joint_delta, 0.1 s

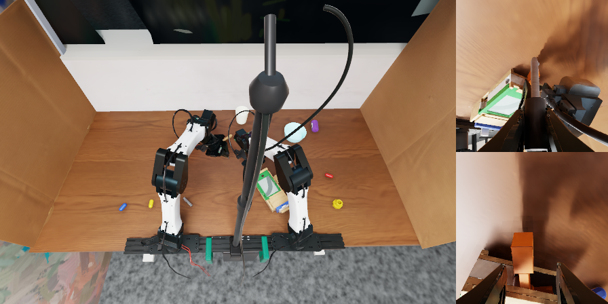R joints 30 118 86 -65 11 -14, 332 -112 49, -1 -22 -98, 69 -71 15, 33. L joints -19 114 94 -60 35 -87, 366 31 138, -3 -58 -82, 91 -35 21, 13. Camera -184 42 995, 55 -2 -84, -2 -100 1

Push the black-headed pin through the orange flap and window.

R506494527500500505501 L500500500500500500487
